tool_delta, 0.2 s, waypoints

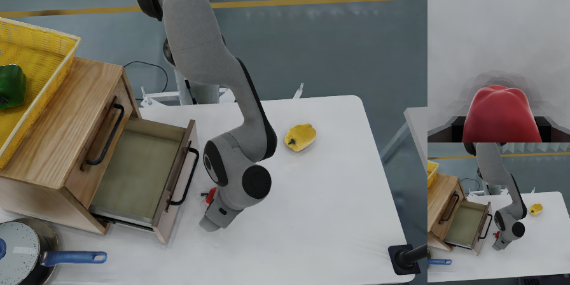R -1 966 344, -28 94 19, -56 0 -83, 55. Camera 997, -2 88 48, 100 2 0

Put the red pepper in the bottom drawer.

R500500497500500500496
